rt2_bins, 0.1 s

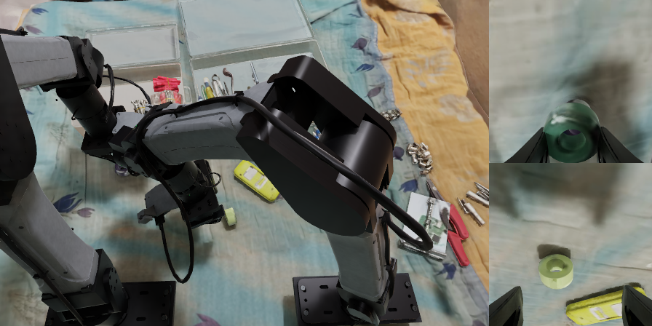R 180 46 57, 5 -25 -97, 96 29 -2, 67. L 296 233 68, -5 -9 -99, -100 -3 6, 34. Camera -61 -4 638, 50 -3 -87, -3 -100 2

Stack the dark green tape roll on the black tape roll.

0 125 126 124 124 128 131 79 130 118 130 128 128 121 255
